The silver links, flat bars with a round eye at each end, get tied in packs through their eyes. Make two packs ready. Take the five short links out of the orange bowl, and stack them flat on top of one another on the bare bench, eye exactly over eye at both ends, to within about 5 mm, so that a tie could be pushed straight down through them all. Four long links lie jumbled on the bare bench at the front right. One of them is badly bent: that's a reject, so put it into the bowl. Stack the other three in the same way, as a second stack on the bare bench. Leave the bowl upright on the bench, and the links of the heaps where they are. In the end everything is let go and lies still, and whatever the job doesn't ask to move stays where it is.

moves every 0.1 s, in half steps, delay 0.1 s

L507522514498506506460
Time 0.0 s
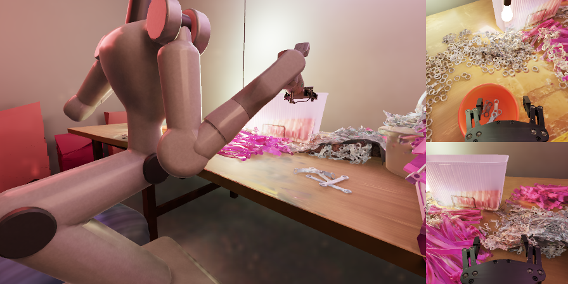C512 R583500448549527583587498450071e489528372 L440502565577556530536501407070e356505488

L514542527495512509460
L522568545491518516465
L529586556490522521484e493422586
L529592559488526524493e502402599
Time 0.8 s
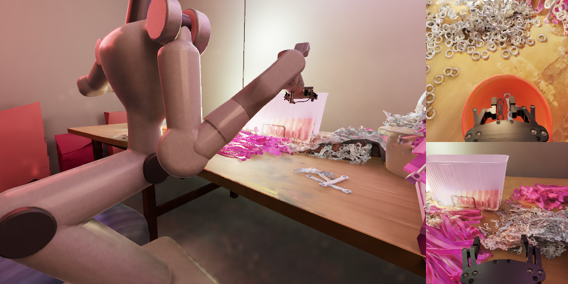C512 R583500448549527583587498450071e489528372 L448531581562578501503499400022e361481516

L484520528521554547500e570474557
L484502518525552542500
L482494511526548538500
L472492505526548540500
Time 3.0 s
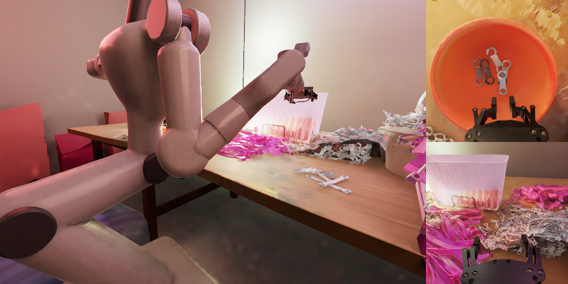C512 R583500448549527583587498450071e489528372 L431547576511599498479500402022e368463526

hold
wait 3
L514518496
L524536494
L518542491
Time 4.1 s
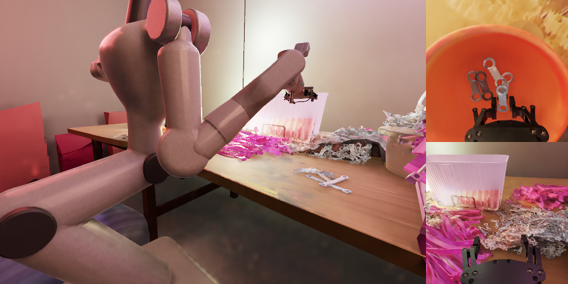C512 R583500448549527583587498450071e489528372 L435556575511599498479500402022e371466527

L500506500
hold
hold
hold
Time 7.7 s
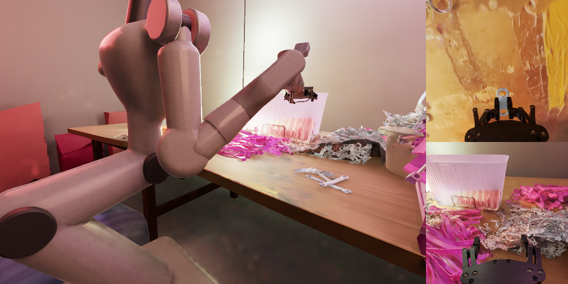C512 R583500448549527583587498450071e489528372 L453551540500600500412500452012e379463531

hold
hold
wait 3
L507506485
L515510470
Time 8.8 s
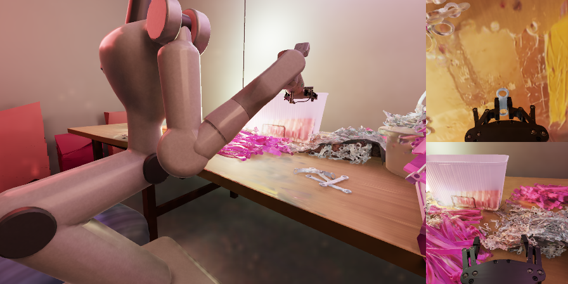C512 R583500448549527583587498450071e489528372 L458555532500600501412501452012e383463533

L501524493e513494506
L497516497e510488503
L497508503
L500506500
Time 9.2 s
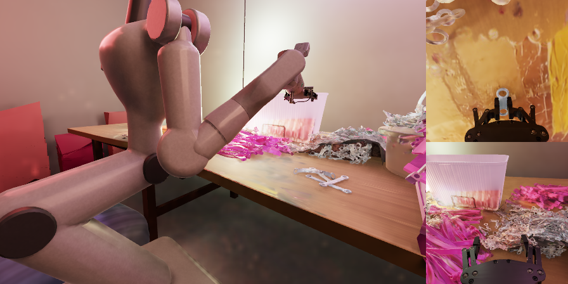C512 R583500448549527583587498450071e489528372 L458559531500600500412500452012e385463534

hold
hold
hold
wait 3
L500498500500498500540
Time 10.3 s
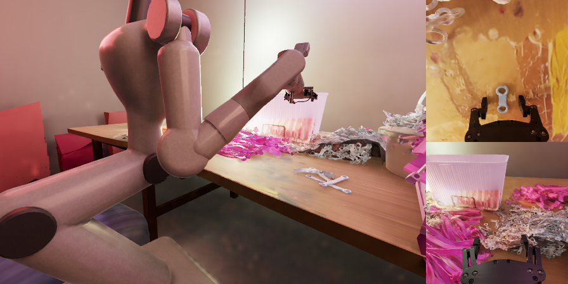C512 R583500448549527583587498450071e489528372 L458559531499600500412500452059e385462534

L502462501500500500506
L501426508500504497500
L498394514500508497500e474456491
L489410553503530497500e468460488
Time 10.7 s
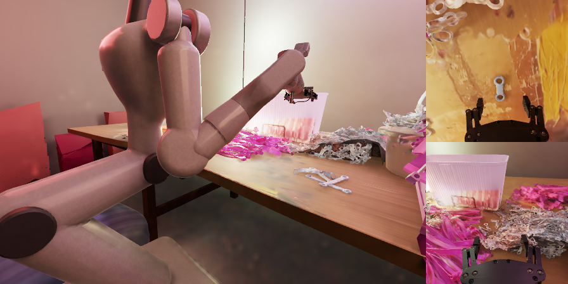C512 R583500448549527583587498450071e489528372 L457548531499600499411498454070e383460533

L473438587504550498500
L459472607501556498500
L459490612501562498500
L455498614502562501500
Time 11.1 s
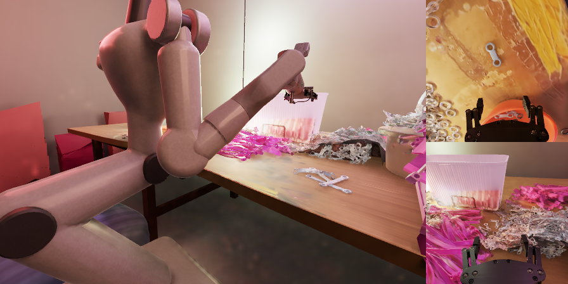C512 R583500448549527583587498450071e489528372 L450538552500600500400500499070e378455531

L458498611500560500500
L460520603500556500500
L461540595502554501500
L473552556499532502500
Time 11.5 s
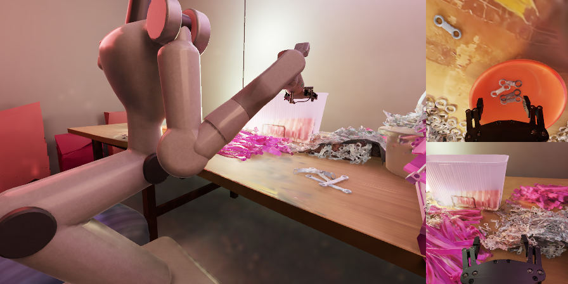C512 R583500448549527583587498450071e489528372 L444540571500600501408500538070e379456532

L489552519499510502500
L496530505
L498508499
hold
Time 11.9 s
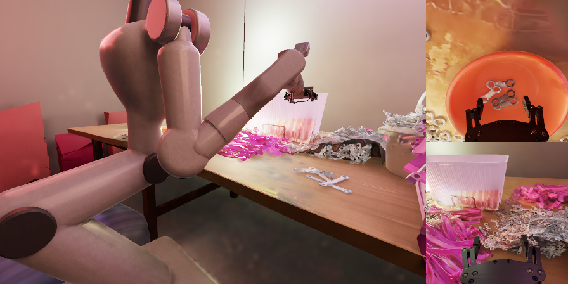C512 R583500448549527583587498450071e489528372 L441548576499600500412499547070e382458533

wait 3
L498518493
L495536485501498498500
L492542485
L493538489
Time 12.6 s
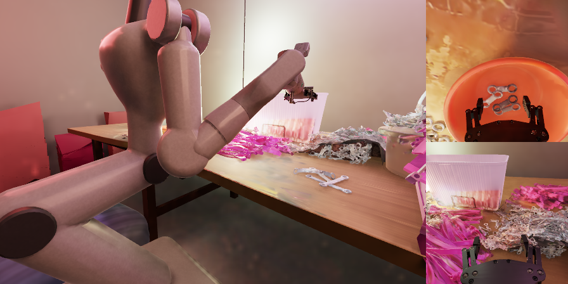C512 R583500448549527583587498450071e489528372 L441552575500600501412500547070e381459533

L497526495
L500518497
L500512500
L499508502
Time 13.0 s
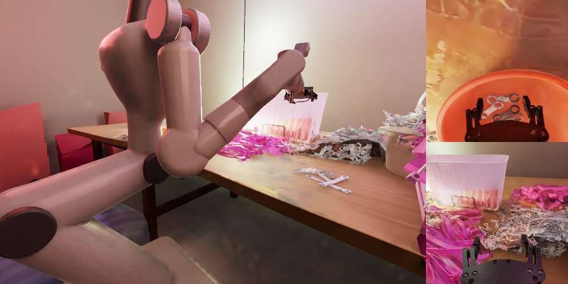C512 R583500448549527583587498450071e489528372 L440557573500600501412500547070e381461533

L499504502
hold
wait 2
L498504499
L500506500
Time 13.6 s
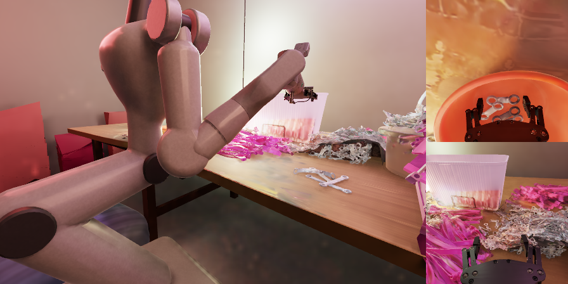C512 R583500448549527583587498450071e489528372 L440558574500600501411500547070e382461533

L500506500
L500506500
L499506502
L499506502
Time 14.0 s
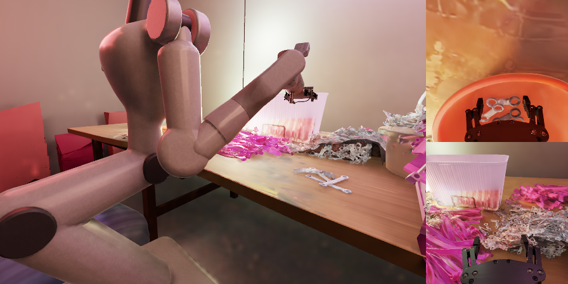C512 R583500448549527583587498450071e489528372 L440559574500600501412500547070e382461533

L500506500
L500500500
hold
L500498500
hold
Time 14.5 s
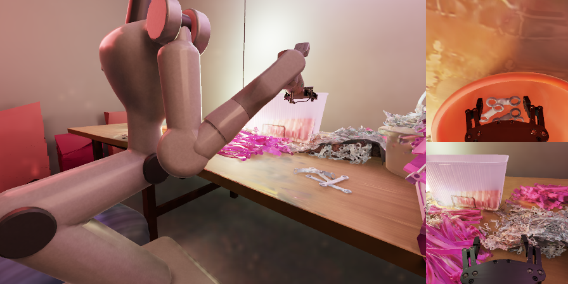C512 R583500448549527583587498450071e489528372 L441559574500600501412500547070e382461533

hold
hold
L500500500500500500495
L500500500500500500495
L500500500500500500490
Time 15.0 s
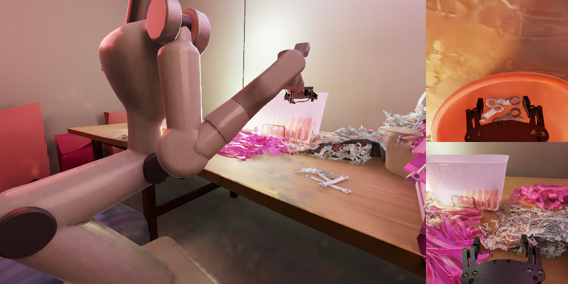C512 R583500448549527583587498450071e489528372 L440559574500600501411500547067e382461533

L501500498500500500490
L501500498500500500490
L503502497498500499490
L503502497498500499490
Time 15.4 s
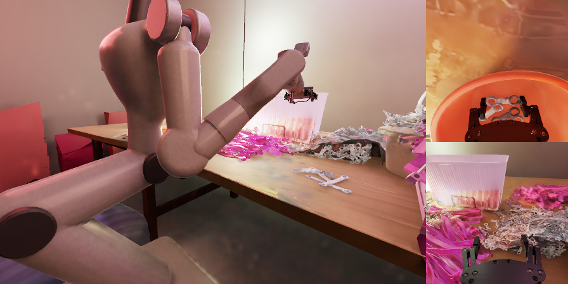C512 R583500448549527583587498450071e489528372 L440559574500600501411500546058e382461533

L500502497500500500495
L500502497500500500495
L500502497500500500495
L500502497500500500505
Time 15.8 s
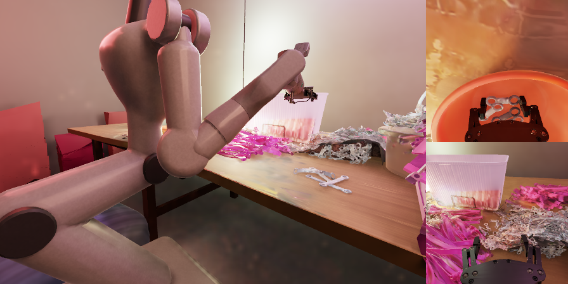C512 R583500448549527583587498450071e489528372 L441559574500600501411500546058e382461533

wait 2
L500484497
L500464497
L504424498501504498500
L508394494501506498500
L534408466501518498500
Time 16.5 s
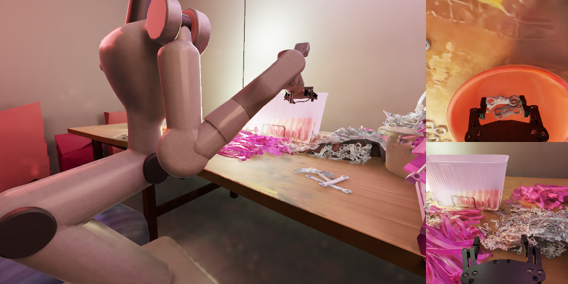C512 R583500448549527583587498450071e489528372 L441549572499600500412500548058e380459532

L554436436501532498500
L564470415501540498500
L568490411501542498500
L571498408500544500500
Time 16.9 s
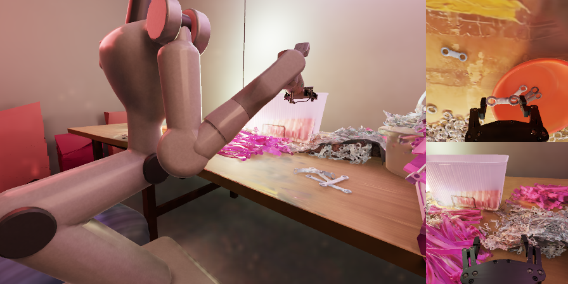C512 R583500448549527583587498450071e489528372 L452538558500600500425500566058e381455532

L568500408500544500500
L560528417500538500500
L555554426500534500500e559508514
L529560454499520502500e543512511
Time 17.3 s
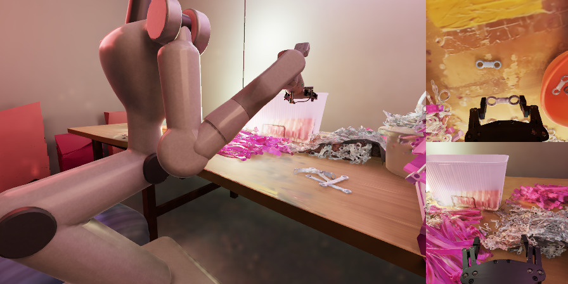C512 R583500448549527583587498450071e489528372 L466542540501600500448500585058e390456535

L507554482502508501500
L500532497
L500510497
L503498503
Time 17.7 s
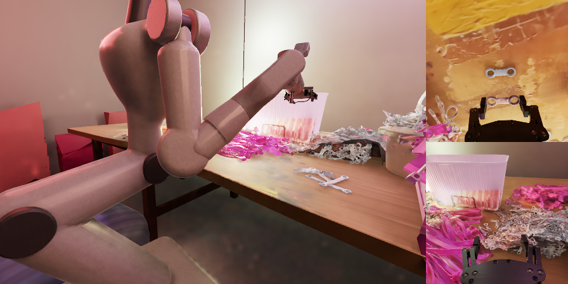C512 R583500448549527583587498450071e489528372 L468550536500600500453500588058e394458536

L502498504
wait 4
L476508488
L452516473500504500500
L455532472
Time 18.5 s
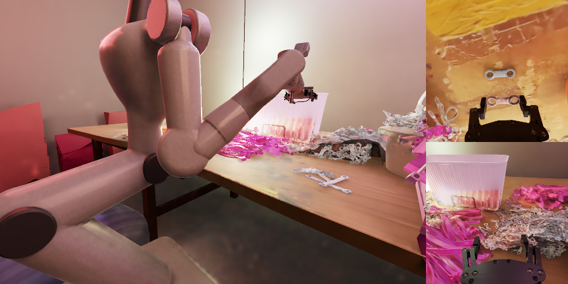C512 R583500448549527583587498450071e489528372 L465551535501600501454499589058e393458536

L470540480
L482532487
L491520492
L497510497
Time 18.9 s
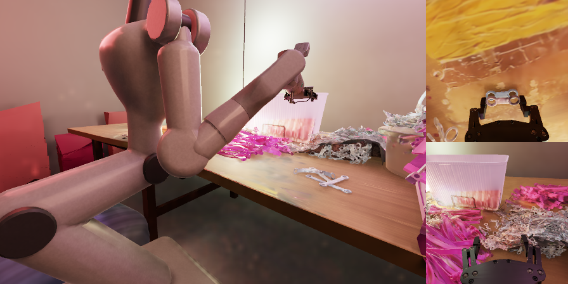C512 R583500448549527583587498450071e489528372 L460557532501600501455500589058e388461535

L498508499
L500506497
L500504497
hold
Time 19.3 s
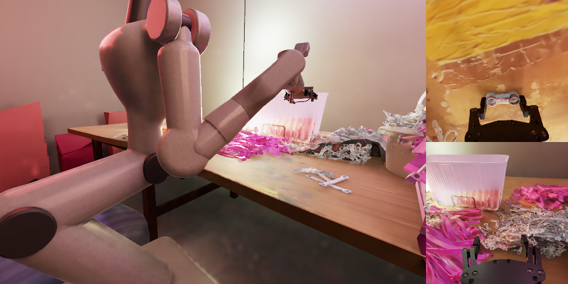C512 R583500448549527583587498450071e489528372 L460558532501600501455500589058e388461535

hold
L498500499499500502514
L498500499499500502513
L498498499500502500509
hold
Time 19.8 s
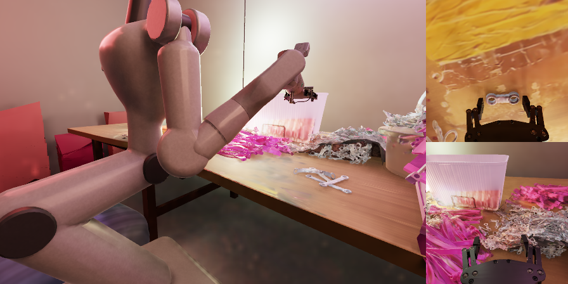C512 R583500448549527583587498450071e489528372 L460558531500600500455500589070e388461535

L500480500
L500460500
L498424509498484499500
L494396519498468499500
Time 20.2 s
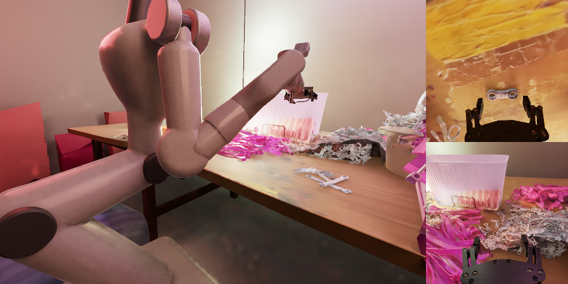C512 R583500448549527583587498450071e489528372 L459550531499600499451501587070e386458534

L490420536501448496500
L486454541500434494500
L478478541497428495500
L479488543497426495500
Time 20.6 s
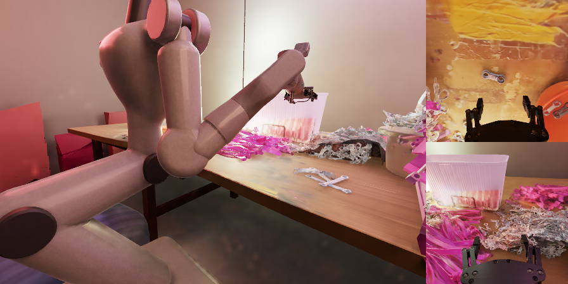C512 R583500448549527583587498450071e489528372 L456538539504600498418504557070e379455531

L478494541497426495500
L478498541495426493500
L479498540494428495500
L479498540494428495500
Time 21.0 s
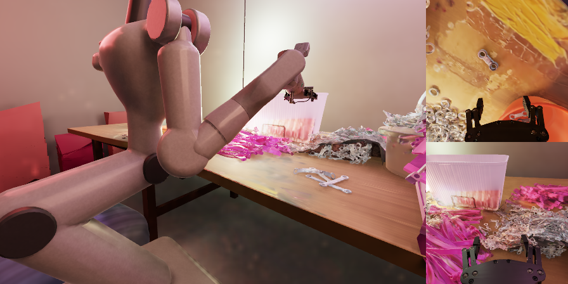C512 R583500448549527583587498450071e489528372 L452538547508600498400508505070e372456528

L479498540495426493500
L478500541495426493500
L479500540495428493500
L479498540495428493500
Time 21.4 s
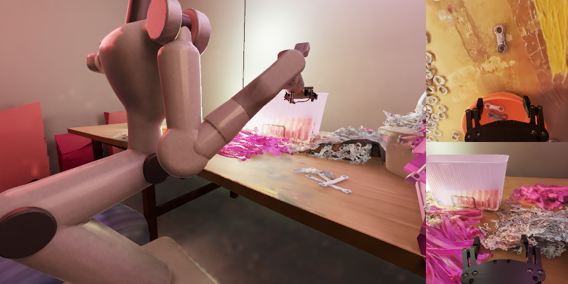C512 R583500448549527583587498450071e489528372 L448538554513599501410512458070e368457526

L478498539495428490500
L479500540495428490500
L478500539495428493500
L479498540495428493500
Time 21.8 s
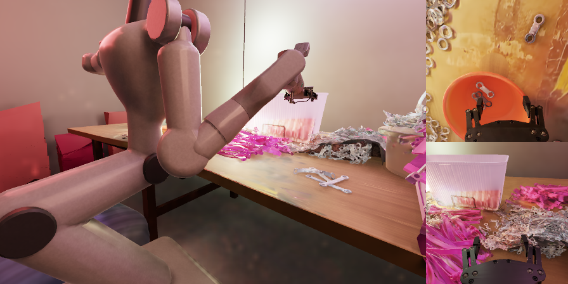C512 R583500448549527583587498450071e489528372 L443538563517598506452514413070e364458523

L479500540495428490500
L476500540495428490500
L476504540494428495500
L478506539493428499500
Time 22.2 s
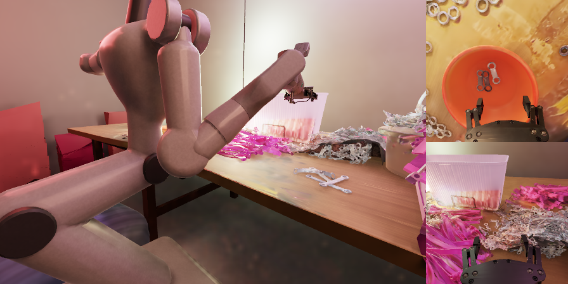C512 R583500448549527583587498450071e489528372 L439538571518598512499512401070e363458522

L480518536486432507500
L480526536480436514500
L488530524479460519500
L485520524481474523500e591442541
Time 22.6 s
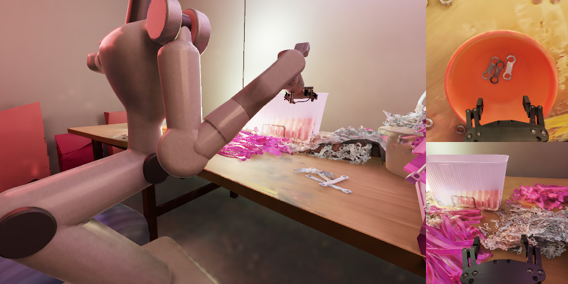C512 R583500448549527583587498450071e489528372 L436544576506600503546500411070e371455527

L490504521493490515500
L498500509
L502500501
hold
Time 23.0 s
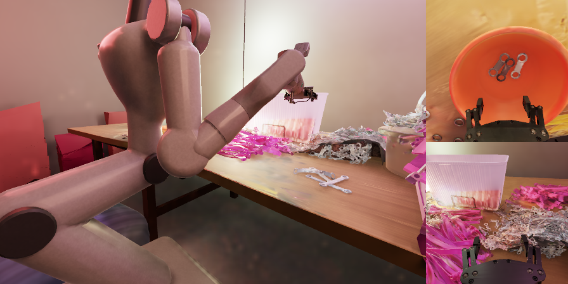C512 R583500448549527583587498450071e489528372 L434545578499600500550500413070e380449532

hold
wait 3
L523512504500502500460
L545524509500502500460
L559532511500504500470
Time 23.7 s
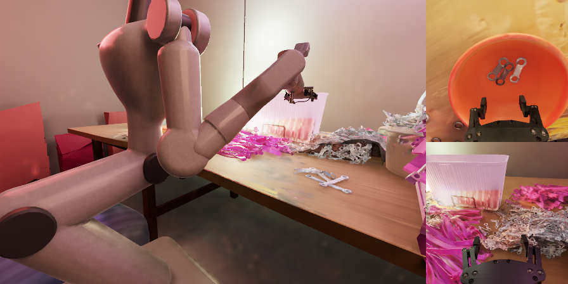C512 R583500448549527583587498450071e489528372 L438546579500600500549500413048e384449533

L563538512500504500489
L543542508
L523544504
L507532501
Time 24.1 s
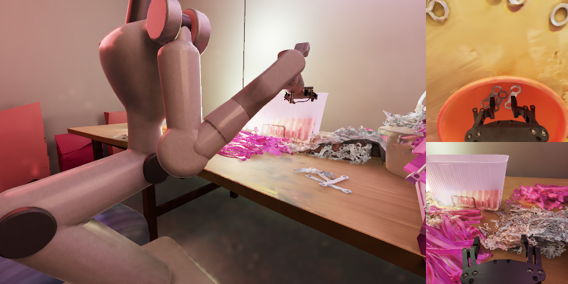C512 R583500448549527583587498450071e489528372 L448555581500600500548500412028e395452536

L501518498
L500508500
L501506498
hold
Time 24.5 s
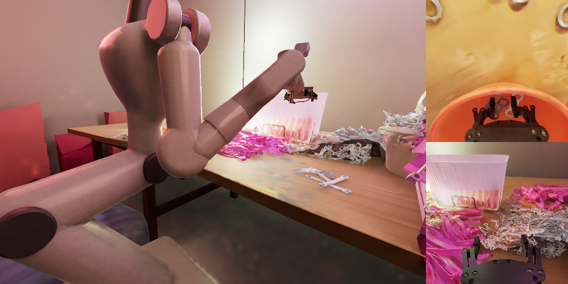C512 R583500448549527583587498450071e489528372 L448558581500600500548500412028e397453536

hold
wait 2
L502504501500500500495
L500506500500500500495
L498506499500500500490
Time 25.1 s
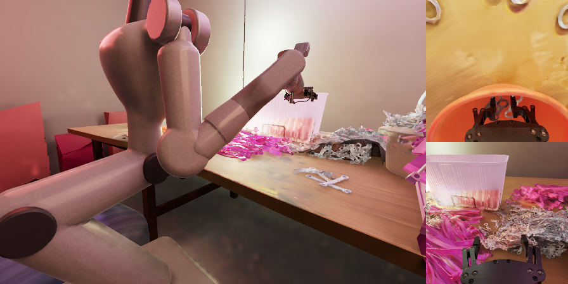C512 R583500448549527583587498450071e489528372 L449558581500600500548500412024e397453536

L498504499500500500490
L496484499503500497490
L497462500507500495490
L502420491512506489495
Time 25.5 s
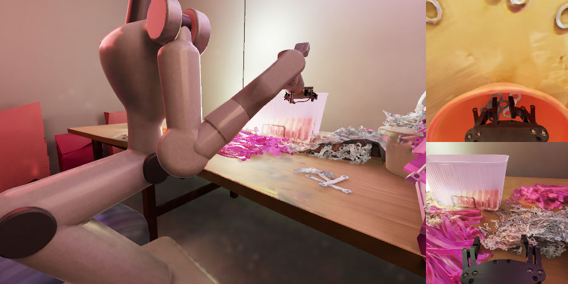C512 R583500448549527583587498450071e489528372 L448555581501600503548502412020e393452535

L507390480517514486495
L511410441511538493495
L515444402505560504505
L512478384500568513500
